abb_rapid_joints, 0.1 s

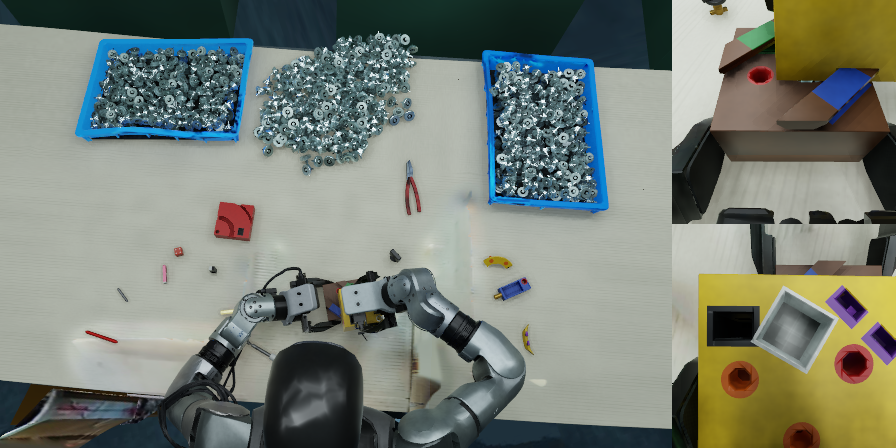R joints -60 -52 51 -14 13 34 66, 234 -50 62, -12 49 -86, 97 23 0, 72. L joints -26 36 -33 6 -17 4 -45, 248 4 11, 21 -89 -41, -97 -23 -1, 72. Camera 42 -8 1158, 31 1 -95, 7 -100 1
T_ROB_R: MoveAbsJ [-59.5,-51.6,51.0,-14.3,13.4,33.7,65.8], vmax, fine, tool0;
T_ROB_R: g_MoveTo 72.2;
T_ROB_L: MoveAbsJ [-25.6,35.8,-32.5,6.1,-17.0,3.7,-45.3], vmax, fine, tool0;
T_ROB_L: g_MoveTo 72.3;

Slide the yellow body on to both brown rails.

T_ROB_R: MoveAbsJ [-61.2,-49.3,51.9,-13.0,12.5,34.7,65.5], vmax, fine, tool0;
T_ROB_R: g_MoveTo 31.3;
T_ROB_L: MoveAbsJ [-26.1,35.9,-32.3,7.0,-17.2,3.5,-45.9], vmax, fine, tool0;
T_ROB_L: g_MoveTo 71.2;
